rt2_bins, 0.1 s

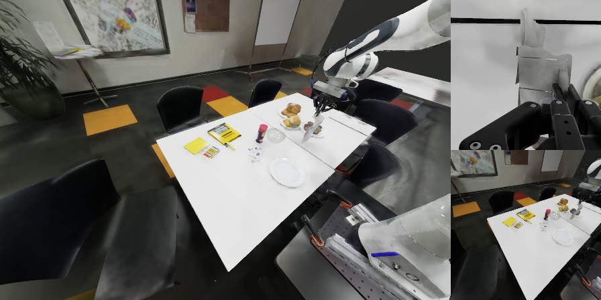R 509 -371 207, 0 2 -100, 100 -3 0, 9. Camera 251 530 620, 53 -46 -71, -59 -80 8

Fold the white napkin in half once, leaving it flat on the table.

0 119 128 124 128 128 128 254
